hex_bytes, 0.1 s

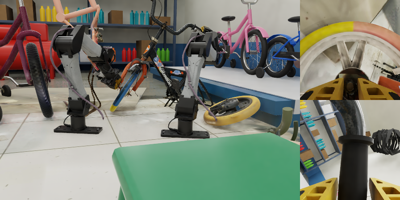R 292 -88 1540, -33 -57 76, 45 -80 -40, 35. L -183 212 1419, 30 72 63, 50 -68 54, 15. Camera 361, 0 20 98, 100 -1 0

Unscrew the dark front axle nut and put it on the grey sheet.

8077FC8027F48077FCFFF8018047F38BA7F8782FFF
